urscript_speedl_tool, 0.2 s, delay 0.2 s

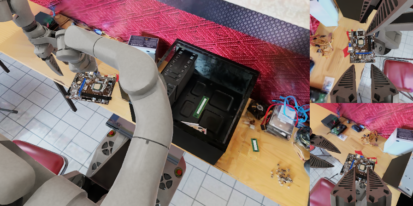R -294 795 646, -9 90 43, 99 4 11, 43. L -432 822 687, 18 98 -3, -18 1 -98, 61. Camera 957, 0 86 51, 100 0 0

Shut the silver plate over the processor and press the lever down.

speedl(in_tool([-0.083, 0.096, -0.078, 0.07, -0.02, -0.15]), a=5) # right
rq_move(163) # right
speedl(in_tool([0.000, 0.000, 0.000, 0.00, 0.00, 0.00]), a=5) # left
rq_move(126) # left
